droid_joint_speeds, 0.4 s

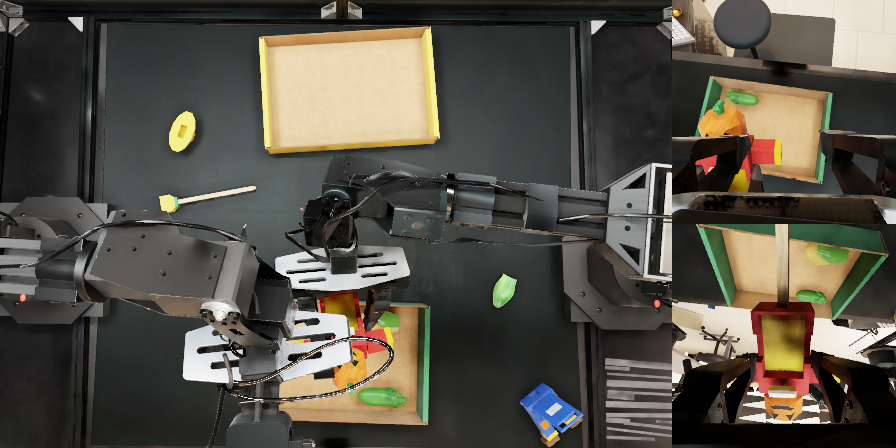R joints -8 23 -17 41 91 74, -82 -7 221, -69 -1 -73, 9 -99 -7, 51. L joints -4 7 -16 -27 92 78, -116 53 305, -49 -11 -86, -14 99 -5, 51. Camera 1 3 847, 7 0 -100, 1 -100 0

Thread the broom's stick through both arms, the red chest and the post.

[-0.07, -0.09, 0.18, -0.25, -0.11, -0.43, 0.44, 0.07, -0.22, 0.43, 0.10, -0.18, -0.23, 0.25]
